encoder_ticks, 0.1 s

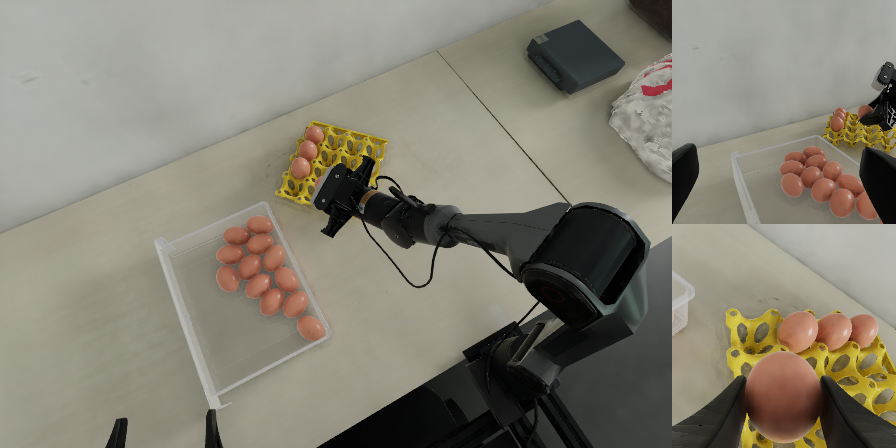R joints 20 104 -47 4 -19 -25, 437 -151 113, 78 24 -57, 49 -81 32, 42. L joints 9 0 0 99 -32 -94, 167 205 247, 92 -39 -1, -39 -91 -11, 99. Camera 117 -13 755, 35 -17 -92, -46 -89 -1
2271,3234,1511,2091,1833,1764,42,2154,2044,2046,3178,1679,974,99

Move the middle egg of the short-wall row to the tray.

2209,3322,1477,2178,1641,1938,36,2154,2044,2046,3178,1679,974,99
